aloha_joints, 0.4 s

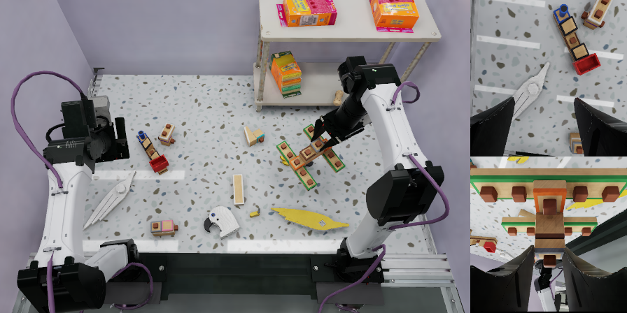R joints 7 99 104 -93 -9 64, 287 -217 226, 2 15 -99, -84 -53 -10, 31. L joints 7 62 65 -52 -1 0, 267 342 217, 64 9 -76, 14 -99 0, 70. Camera -170 15 961, 49 0 -87, 0 -100 1
[0.127, 1.084, 1.128, -0.910, -0.012, -0.002, 0.81, 0.122, 1.726, 1.821, -1.621, -0.151, 1.115, 0.36]

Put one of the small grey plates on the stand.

[0.127, 1.084, 1.128, -0.910, -0.012, -0.002, 0.82, 0.289, 1.832, 1.927, -1.628, -0.211, 1.351, 0.00]
